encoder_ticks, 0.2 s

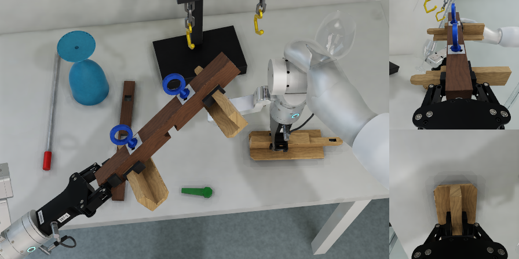R joints 96 9 -125 -45 40 27 64, 564 -135 40, 5 1 -100, 100 -2 5, 14. L joints -70 70 112 -93 -116 -32 -61, 436 176 210, 46 -83 30, -84 -30 45, 34. Camera 93 53 1040, 45 -2 -89, -5 -100 0
3137,2152,622,1537,2500,2356,2774,14,1255,2844,3318,985,730,1683,1356,34

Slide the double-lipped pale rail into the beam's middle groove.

3200,2221,635,1395,2498,2396,2711,0,1257,2845,3319,982,732,1681,1357,0
